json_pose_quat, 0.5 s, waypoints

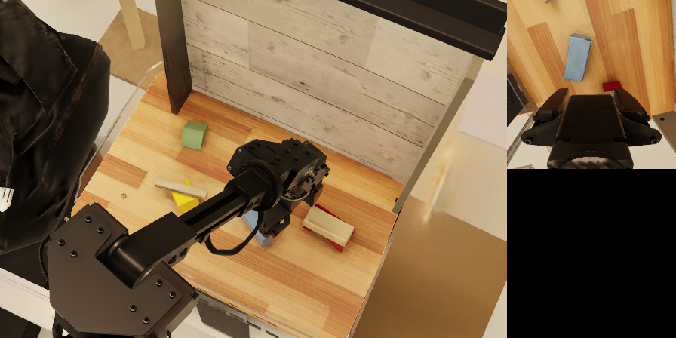R 280 -83 77, 1 0 -100, 95 -32 1, 51. Camera 9 -160 886, 35 16 -92, 42 -91 0
{"arm": {"position": [0.280, -0.083, 0.077], "rotation": [0.005, 0.813, 0.582, 0.003], "gripper": 0.051}}

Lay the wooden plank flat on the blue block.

{"arm": {"position": [0.295, -0.124, 0.074], "rotation": [0.006, 0.759, 0.651, 0.002]}}
